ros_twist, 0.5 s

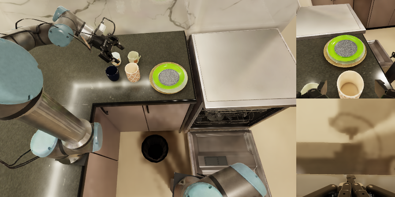R -88 -655 153, 72 26 -64, -34 94 0, 0. L 502 205 1045, 11 -69 -72, -99 -16 0, 87. Camera 33 -155 1662, 40 21 -89, 33 -94 -7

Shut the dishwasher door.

right_twist: {linear: {x: 0.023, y: 0.009, z: -0.050}, angular: {x: 0.00, y: 0.00, z: 0.00}}
right_gripper: {position: 0.000}
left_twist: {linear: {x: 0.000, y: 0.000, z: 0.000}, angular: {x: 0.00, y: 0.00, z: 0.00}}
left_gripper: {position: 0.088}
